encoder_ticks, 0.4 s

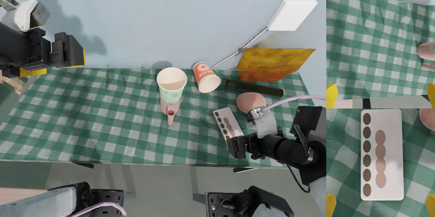R joints -21 47 29 -48 -17 -33, 193 -249 77, 47 14 -87, 27 -96 -1, 94. L joints 12 81 99 -86 14 3, 285 245 288, 40 -16 -90, 6 -98 20, 94. Camera 46 5 549, 46 2 -89, 3 -100 0
1813,2581,2380,1500,1852,1677,94,2179,2970,3173,1071,2211,2081,94

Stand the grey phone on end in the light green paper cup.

1813,2581,2380,1500,1852,1677,94,2190,2946,3167,1089,2153,2144,94
